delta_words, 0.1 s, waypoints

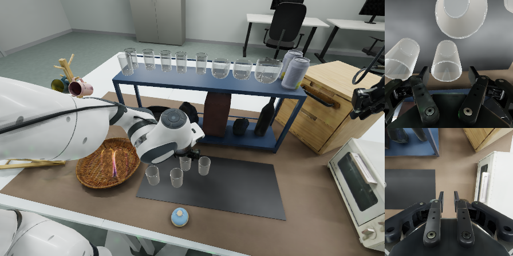R 483 296 387, 4 97 26, 99 0 -15, 22. L -22 617 476, 6 94 34, -98 -1 20, 72. Camera 700, 1 68 73, 100 -2 0

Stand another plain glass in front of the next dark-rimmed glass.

R right 0 tipaway 0 open 1 L right 4 down 15 away 4 tipnear 1 tipright 1 close 1
